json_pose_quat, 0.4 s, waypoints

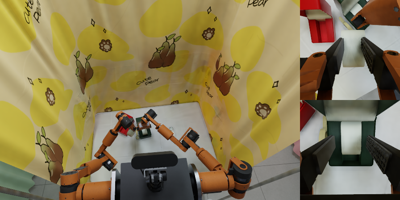R 537 48 78, 27 5 -96, 16 -99 0, 52. L 476 135 224, 18 -12 -98, -55 -83 0, 29. Camera -137 13 1481, 57 -2 -82, -8 -100 -3
{"right": {"position": [0.537, 0.048, 0.078], "rotation": [0.012, -0.987, -0.079, -0.140], "gripper": 0.052}, "left": {"position": [0.476, 0.135, 0.224], "rotation": [0.032, 0.952, -0.286, 0.102], "gripper": 0.029}}

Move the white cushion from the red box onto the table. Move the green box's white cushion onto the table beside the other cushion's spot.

{"right": {"position": [0.540, 0.049, 0.075], "rotation": [0.014, -0.987, -0.084, -0.139], "gripper": 0.053}, "left": {"position": [0.476, 0.139, 0.220], "rotation": [0.028, 0.953, -0.284, 0.099], "gripper": 0.016}}
